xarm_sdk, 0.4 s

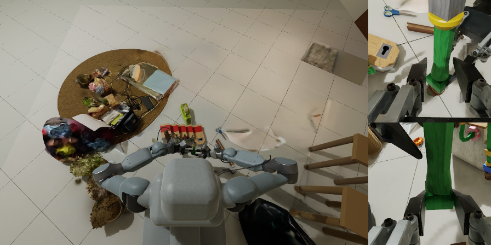R 299 -79 230, 16 82 -55, 86 -39 -32, 32. L 318 -58 285, 16 -81 -57, -87 -39 31, 32. Camera 27 25 1453, 41 -1 -91, 0 -100 2
right.set_servo_cartesian([298.9, -78.7, 229.9, -149.5, -50.4, 41.5])
right.set_gripper_position(267)
left.set_servo_cartesian([317.6, -57.7, 285.3, 151.4, -49.7, -43.5])
left.set_gripper_position(265)

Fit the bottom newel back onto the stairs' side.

right.set_servo_cartesian([299.1, -78.6, 230.1, -149.6, -50.4, 41.5])
right.set_gripper_position(0)
left.set_servo_cartesian([311.5, -37.3, 300.9, 151.2, -50.0, -43.4])
left.set_gripper_position(270)
